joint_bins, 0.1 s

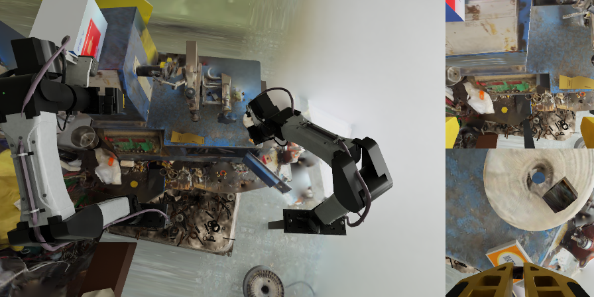R joints 34 100 62 -37 2 8, 301 -109 307, 24 14 -96, 44 -90 -2, 6. L joints 12 76 98 -85 8 11, 272 347 573, 48 -3 -88, -2 -100 2, 94. Camera -39 12 1132, 32 1 -95, 4 -100 1

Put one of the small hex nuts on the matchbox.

128 129 127 130 128 128 5 128 128 128 128 128 128 255
